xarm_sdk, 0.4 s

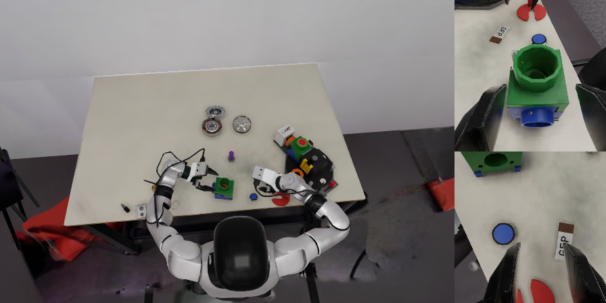R 304 -123 78, 34 50 -80, 92 -37 16, 39. L 310 62 102, -15 -86 -49, -98 18 -2, 59. Camera -100 35 1049, 49 -3 -87, -5 -100 0
right.set_servo_cartesian([303.8, -122.8, 77.5, 168.4, -35.5, 74.9])
right.set_gripper_position(404)
left.set_servo_cartesian([309.5, 61.9, 101.8, -178.2, -60.8, -102.1])
left.set_gripper_position(603)

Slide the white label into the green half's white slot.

right.set_servo_cartesian([336.4, -145.3, 74.0, 177.8, -20.9, 61.9])
left.set_servo_cartesian([312.6, 72.0, 134.1, -177.6, -61.3, -102.4])
left.set_gripper_position(612)
